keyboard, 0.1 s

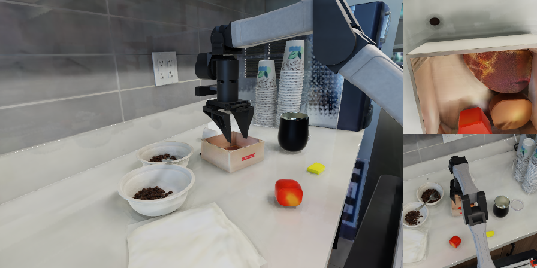R 88 194 572, 0 100 2, 86 -1 51, 52. Camera 280, -1 31 95, 100 4 0

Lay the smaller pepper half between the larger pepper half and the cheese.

> r1
